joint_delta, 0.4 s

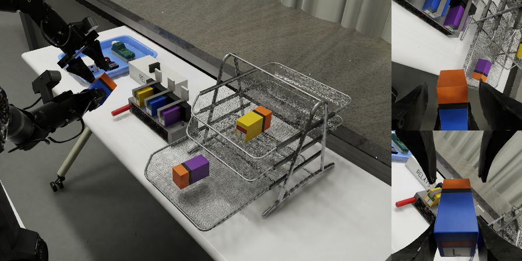R joints 63 88 -37 49 -52 -71, 299 -10 200, 90 41 -15, 41 -65 64, 36. L joints -28 91 -74 -26 44 -47, 337 40 232, 39 -52 -76, 38 -66 65, 59. Camera 4 -789 704, 49 63 -61, 79 -61 1

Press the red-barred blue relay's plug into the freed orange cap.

R500500501501500500484 L507484497515526484501
